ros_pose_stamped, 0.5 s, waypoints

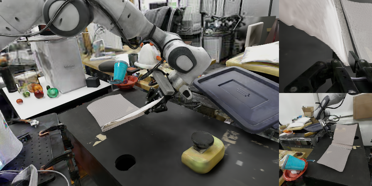R 559 -41 59, -61 39 -69, 13 91 40, 24. Camera 224 -651 477, 41 81 -43, 87 -49 -9
pose: {position: {x: 0.5589, y: -0.0413, z: 0.0591}, orientation: {x: 0.008, y: -0.919, z: -0.213, w: 0.333}}
gripper: {position: 0.0238}

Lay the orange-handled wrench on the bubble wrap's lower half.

pose: {position: {x: 0.5708, y: -0.0259, z: 0.1288}, orientation: {x: 0.091, y: -0.965, z: -0.078, w: 0.233}}
gripper: {position: 0.0479}
